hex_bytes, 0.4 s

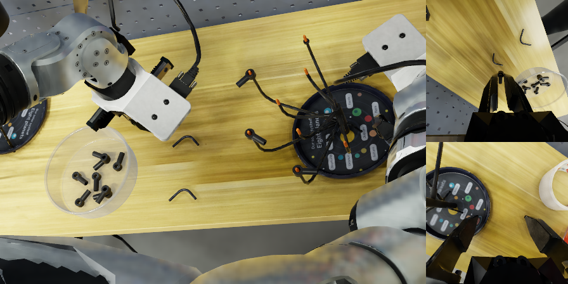R 4 681 351, -17 87 46, 89 -7 45, 82. L -296 637 356, 4 100 -3, -64 1 -77, 10. Camera 697, -30 85 43, 94 33 0

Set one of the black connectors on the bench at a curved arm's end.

7FD80280280080080000084C7B68937E27FB966FFF
